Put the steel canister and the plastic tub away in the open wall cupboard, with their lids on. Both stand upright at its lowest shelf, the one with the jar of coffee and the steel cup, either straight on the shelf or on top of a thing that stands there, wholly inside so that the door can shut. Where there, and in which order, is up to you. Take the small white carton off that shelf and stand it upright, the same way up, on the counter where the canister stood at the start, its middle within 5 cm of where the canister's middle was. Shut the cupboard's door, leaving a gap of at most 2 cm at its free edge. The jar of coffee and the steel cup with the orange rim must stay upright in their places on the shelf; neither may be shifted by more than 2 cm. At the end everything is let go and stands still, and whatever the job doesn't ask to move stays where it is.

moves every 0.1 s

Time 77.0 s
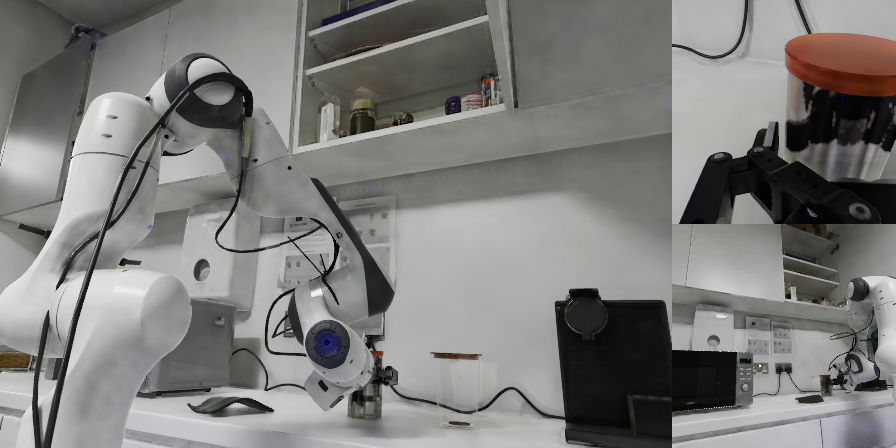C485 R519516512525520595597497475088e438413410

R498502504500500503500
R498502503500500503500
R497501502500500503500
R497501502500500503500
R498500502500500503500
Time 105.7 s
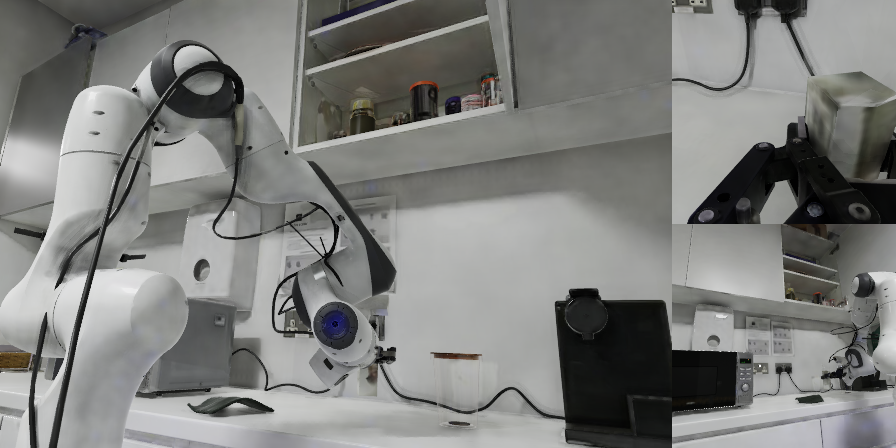C485 R521505513523515596597502476048e436412405

R491526498
R490522498
R490519498
R489518497
R489517497
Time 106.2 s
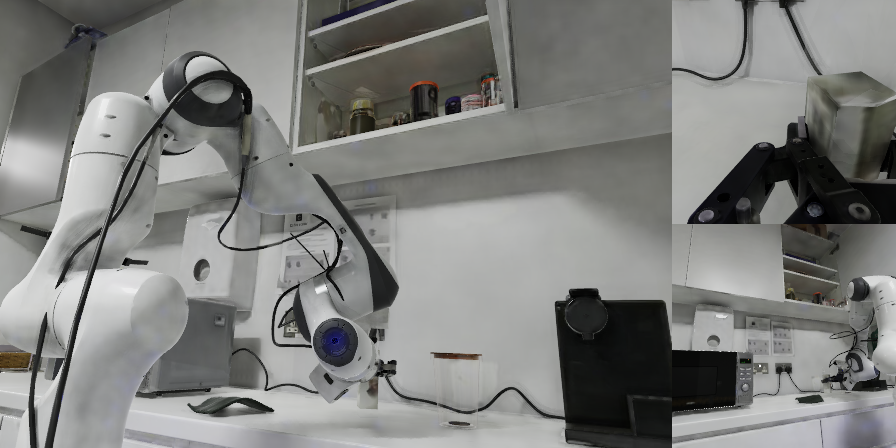C485 R521511513523515596597501476048e439413410

R489516497
R489516497
R489513497
R489510497
R489508497
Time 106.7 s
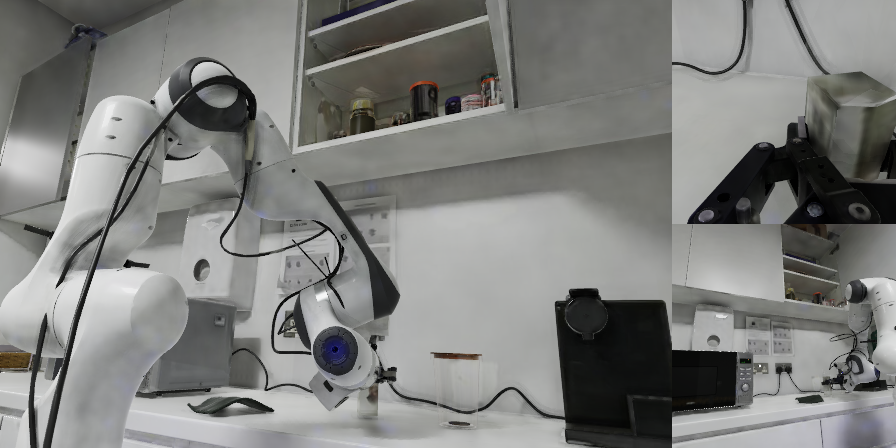C485 R521514513523515596597501476048e440414412

R489506497
R489506497
R489506497
R489505497
R492503497
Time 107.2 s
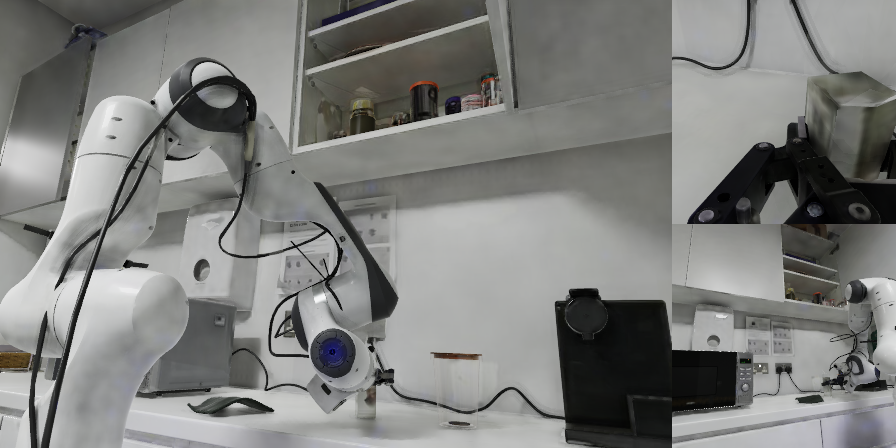C485 R520515513523515596597500477048e440414412

R494501498
R495501498
R495501498
R497501498
R498501498
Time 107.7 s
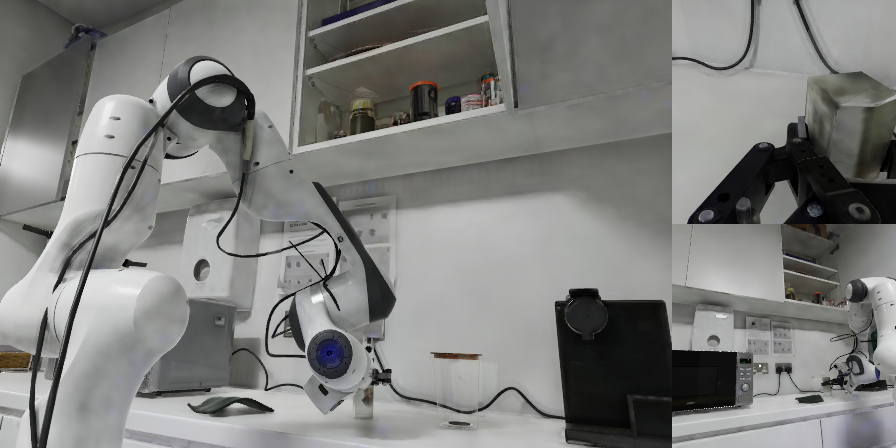C485 R518515512523515596597500477048e439414412

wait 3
R502501500
R502501500
R502501500
R502501500
R502501500
R502501500
R502501500
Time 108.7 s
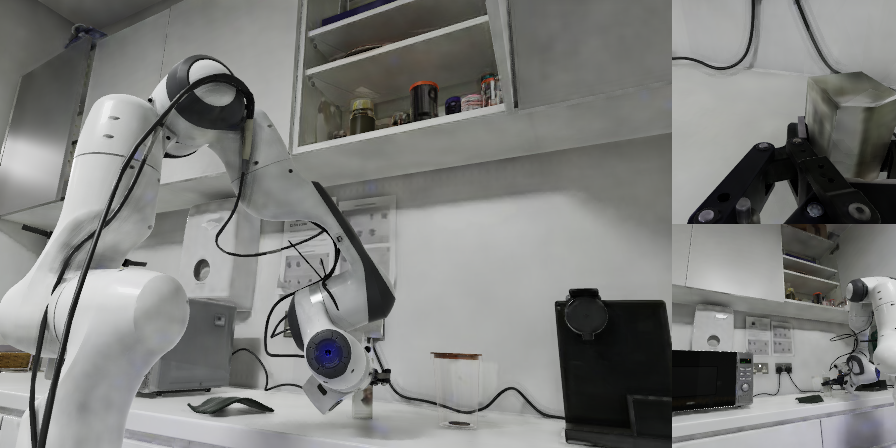C485 R518515512523515596597500477048e439413411

hold
hold
hold
R501501501499500500540
R501501501500500500540
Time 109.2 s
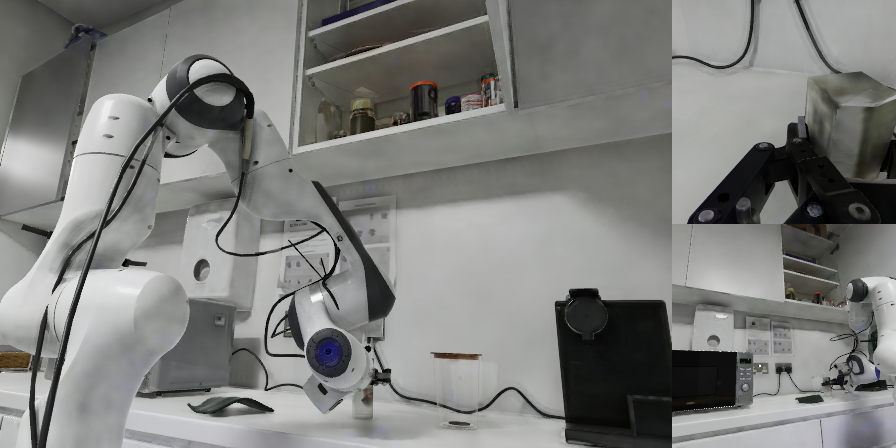C485 R518515512523516596597500477052e439413411

R501501501500500500540
R500499502501500500532
R500498502501500500523
R500498502501500500514
R500498502501500500505
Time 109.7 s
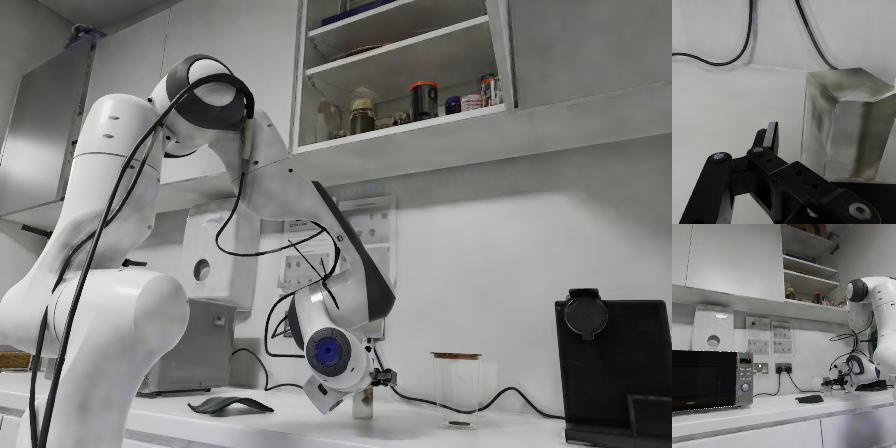C485 R519516512523517596597499477088e439413411

R500498502
R500499502
R500499502
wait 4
R500499496
R499499492
R496499480
R493498467
R494497454
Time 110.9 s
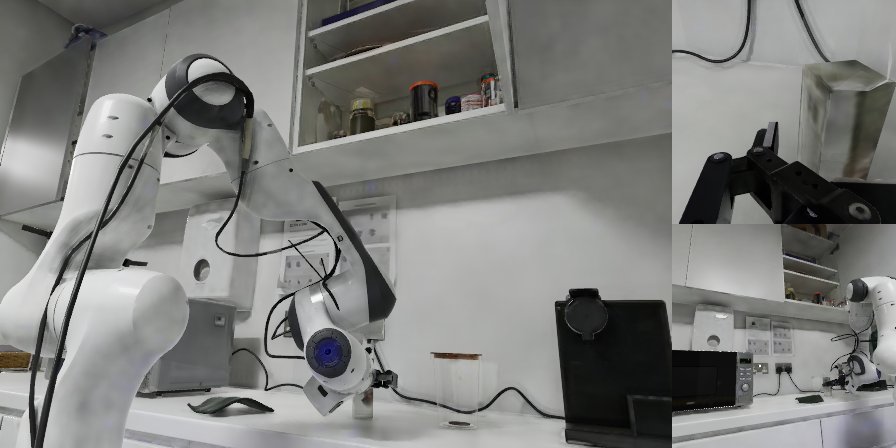C485 R519517509524518596597500476088e439413410

R495492445501501500500
R495489451
R502487454501503500500
R508489457500504501500
R512491461499505501500
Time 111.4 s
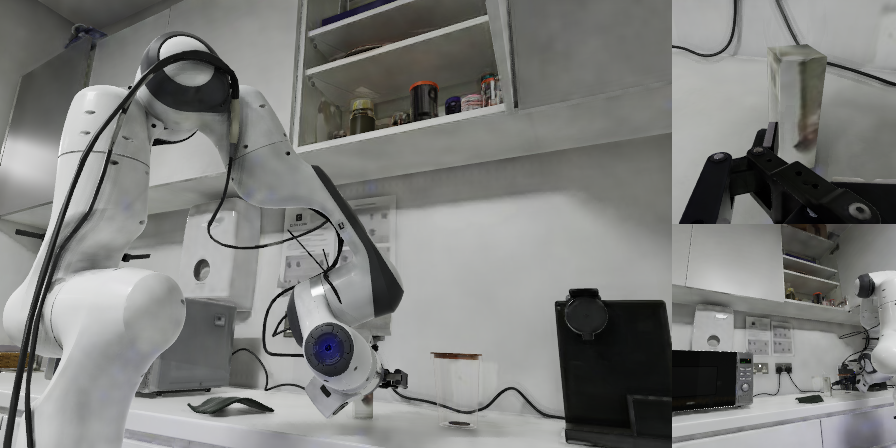C485 R523515493528518594596499472088e437412401

R520494463498506502500
R526495465497507503500
R531497466496508503500
R526497473496506503500
R528496474496507503500
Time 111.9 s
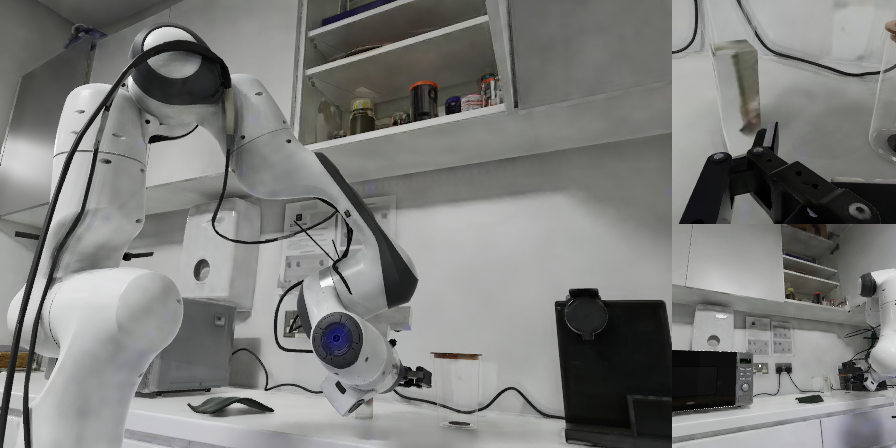C485 R533514482536520591593499463088e437412397

R531497473496507503500
R534498472495507503500
R530499475496506503500
R527501478496506503500
R523503481496505503500
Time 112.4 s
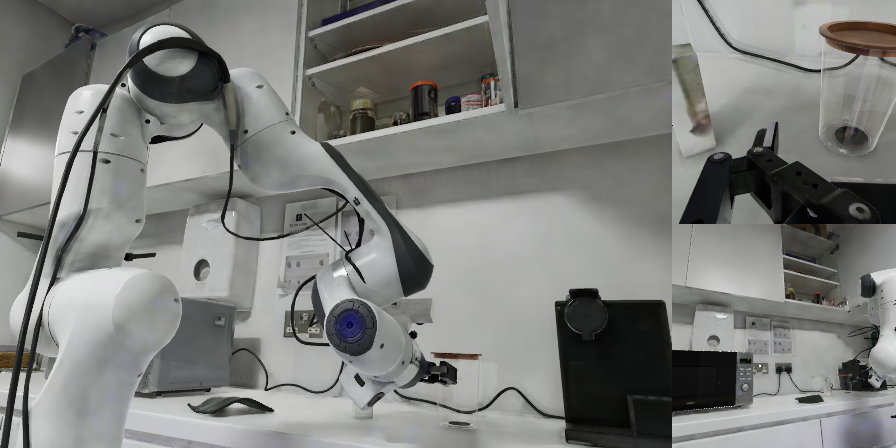C485 R543512474544522587589499455088e437412397

R520504483496504503500
R517504485496503503500
R515504487496503503500
R512504488497503503500
R509503490497502503500
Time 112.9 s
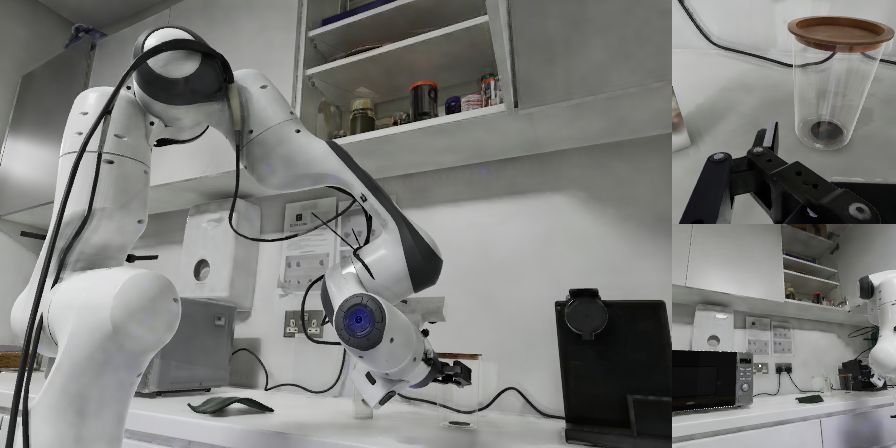C485 R549513471547524585588499452088e439412399

R508503490497502503500
R509502490497502503500
R509502489497502503500
R508502490498502503500
R506503491498501502500
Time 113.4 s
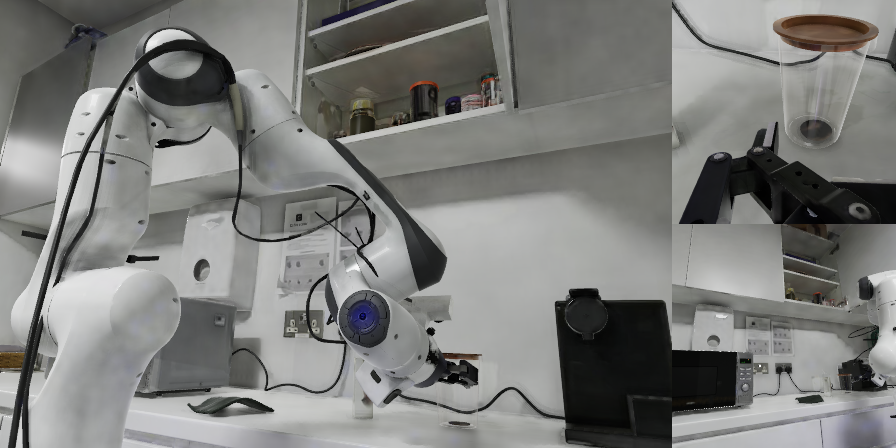C485 R551513469548525584587499450088e439412399

R504503492498501502500
R502503493498500502500
R501502494
R501502494
R501501494
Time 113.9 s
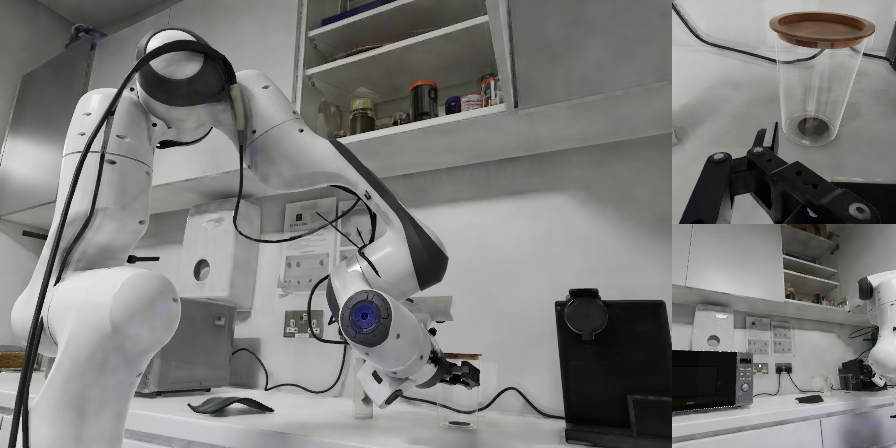C485 R552513468548526584587499450088e439413399

R501501495
R501501497
hold
hold
hold
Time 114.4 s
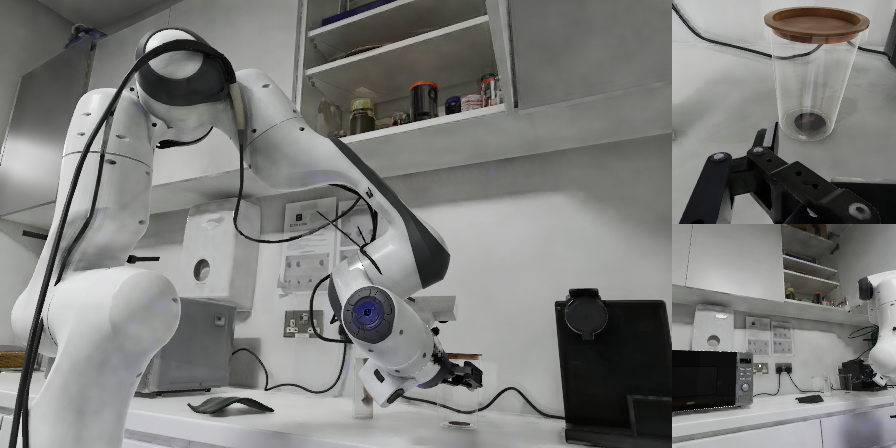C485 R552514467548528583587500450088e440413400

hold
R500501503
R500503506
R503508513
R505514521
R509519531
R513524539
R516523543
R519521542
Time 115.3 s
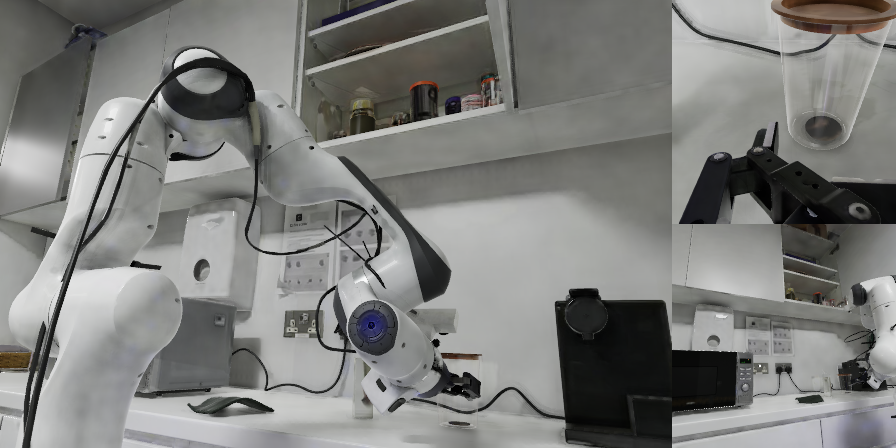C485 R554519477548529583587501450088e444414409

R517515532
R517510528
R517505524
R516502523503501499500
R512502519503501499500
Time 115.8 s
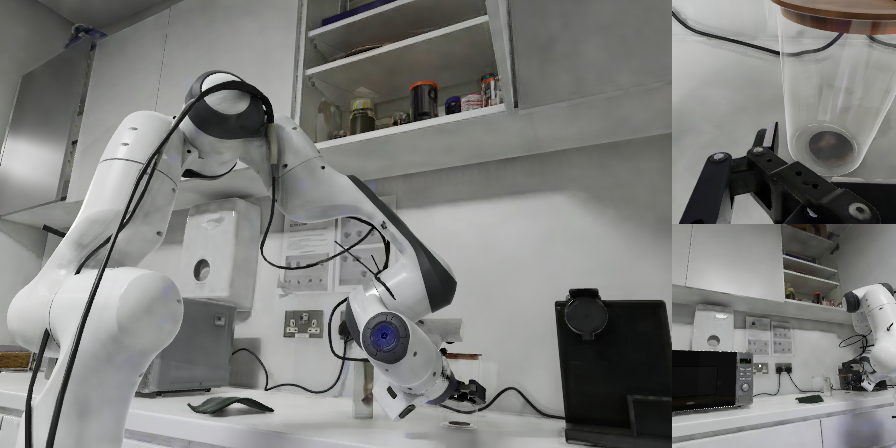C485 R559522485547530583587500451088e448418419

R510502517
R509503515
R508502515
R508502515
R507502514
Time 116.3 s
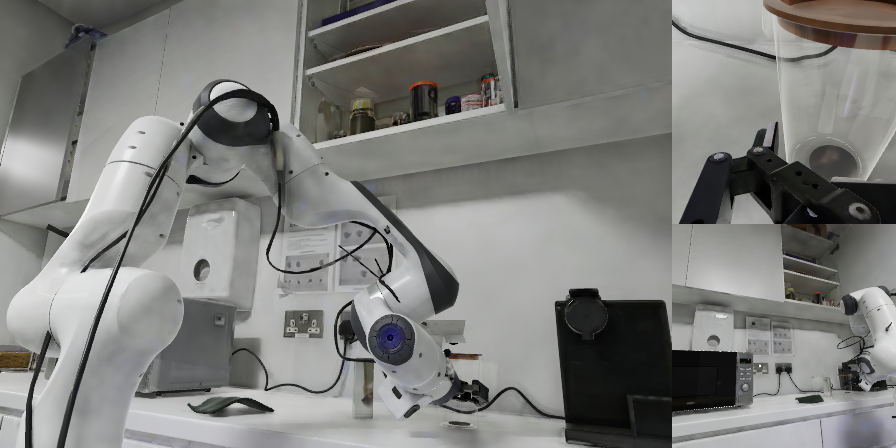C485 R562522489547530583587500451088e450419422

R507503513
R507503512
R505503510
R504503508
R503502506
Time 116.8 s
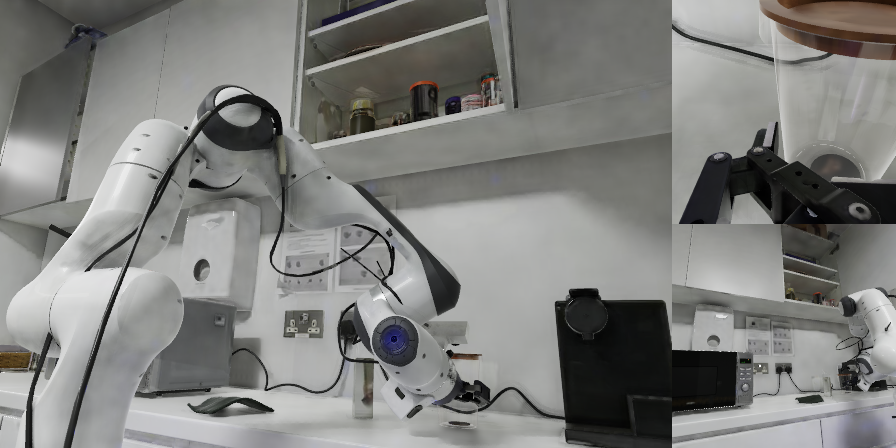C485 R563522492547530583587500451088e451420424

R502502505
R502502504
R502502504
R501502504
R501501504
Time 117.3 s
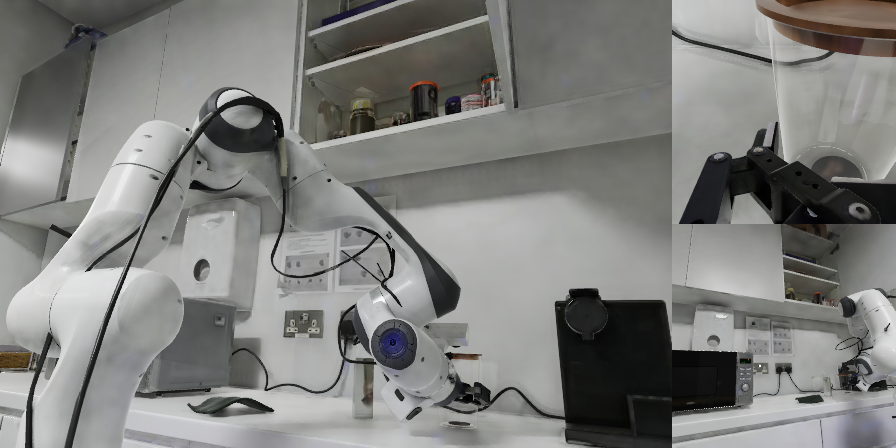C485 R564522492548529583586501450088e451420425

R500500502
hold
hold
hold
hold
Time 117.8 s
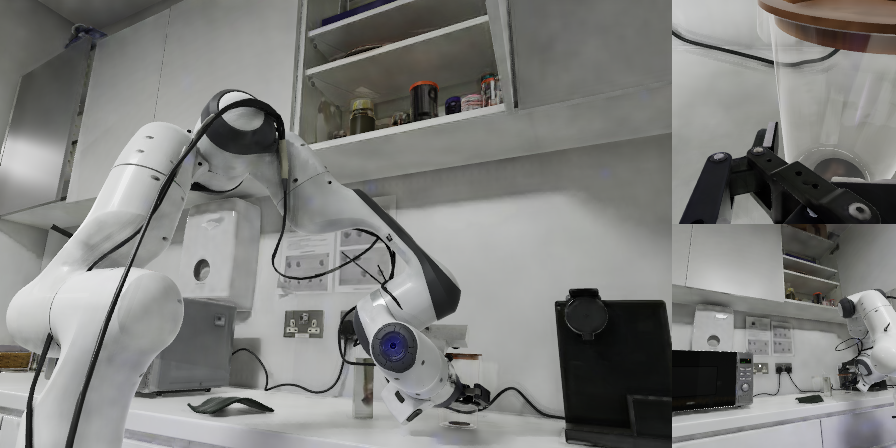C485 R564523493548528583587500450088e451421426

hold
hold
hold
hold
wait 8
R499499499500500500460
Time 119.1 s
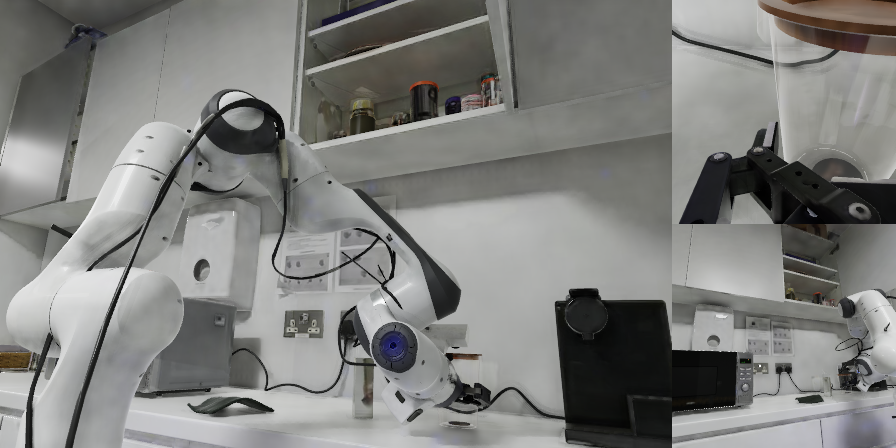C485 R564522493548528583587500450086e451421425

R499499499500500500460
R499500499500500500460
R499500500500500500460
R499500500500500500460
R499500500500500500460
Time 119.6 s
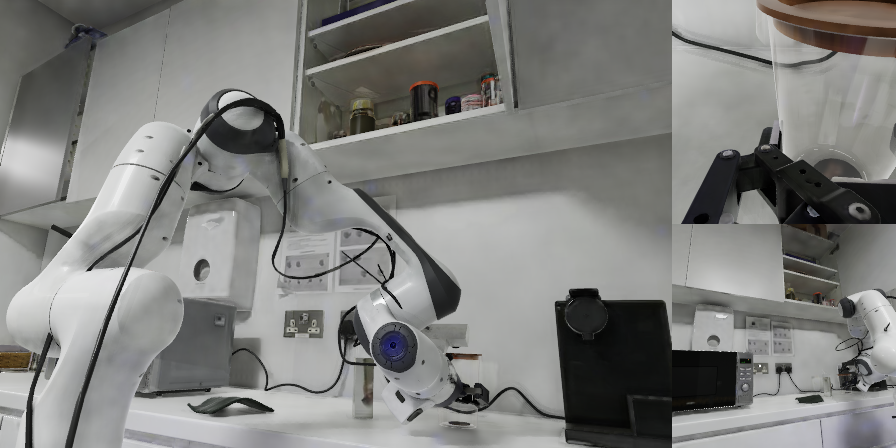C485 R564522493548528583586500450081e451421425

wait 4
R500497500
R500494500
R497483500500499500490
R494472500499497500490
R487456500499494501490
R482444498498492501490
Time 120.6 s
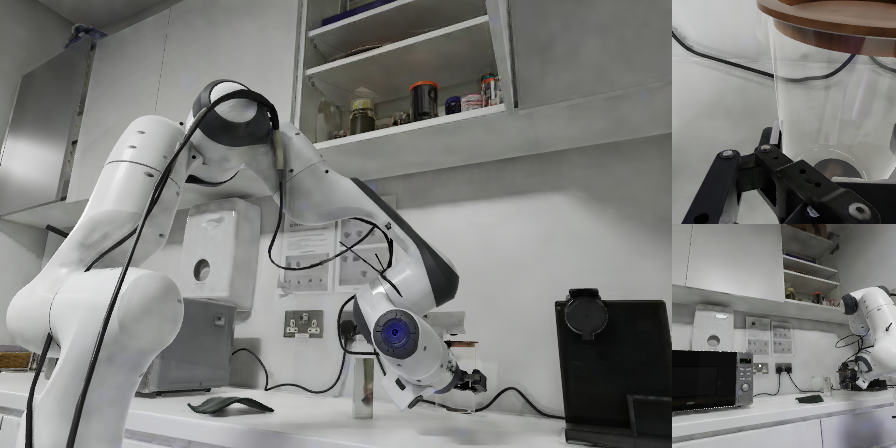C485 R562514494546526585588498453081e448418420

R477432497499491502490
R472426497499490503490
R472431497499490503490
R473438497499491503490
R478454497498493503490
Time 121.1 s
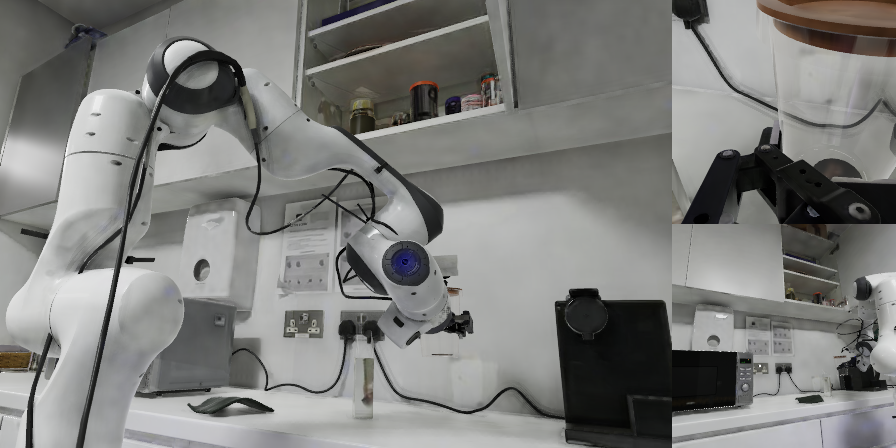C485 R555489493534525591594497466081e439413403

R482468498498495504490
R488484500497498504490
R494495501497500504490
R498502502497500503490
R500505502496501503490
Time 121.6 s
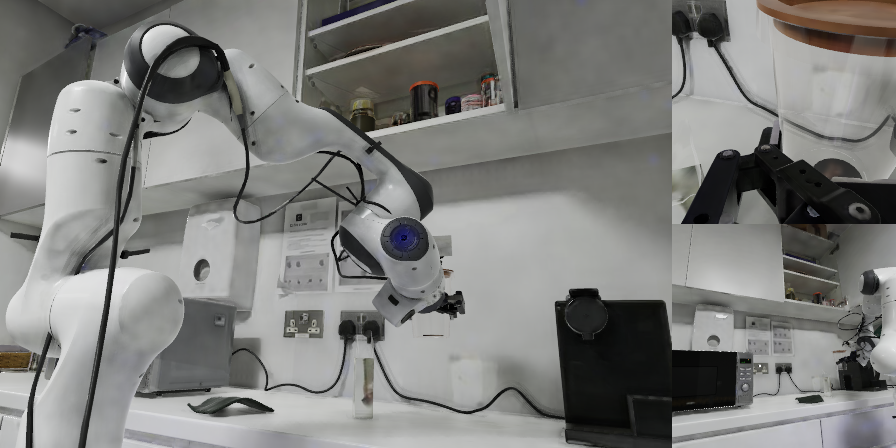C485 R551482493530524592595498469081e435412396

R501505502496501503490
R501504502497501503490
R502502502498501503490
R503500502
R503498501
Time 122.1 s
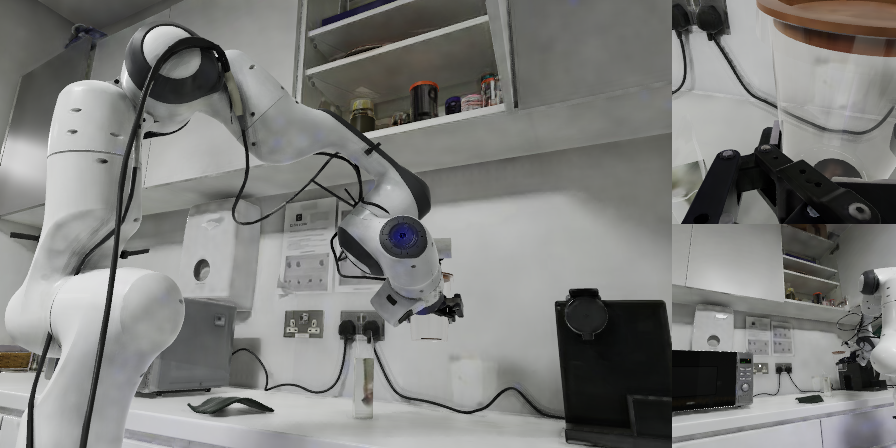C485 R550483493530528591595500469081e435412396

R504497501
R503498501
R502499501
hold
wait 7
R498494500499499500490
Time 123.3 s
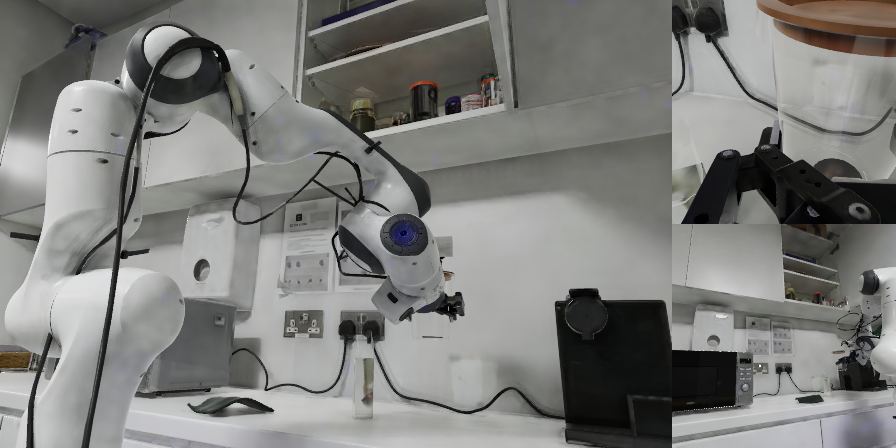C485 R551483493530528591595500468081e434412396

R496486500500497500490
R490471500500495500490
R484458500501494500490
R477440499501493500490
R472428497502493500490
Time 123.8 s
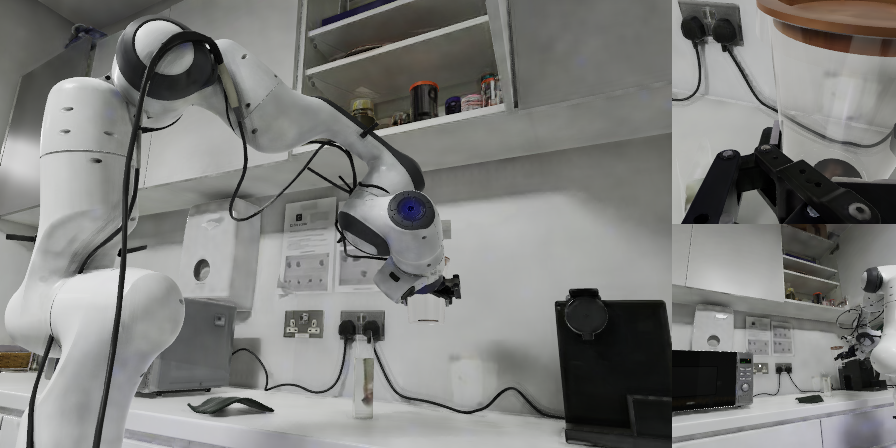C485 R548472495524530592597500475081e432412392

R469420495502495500490
R468419493502497500490
R468420493
R468423493
R469425494
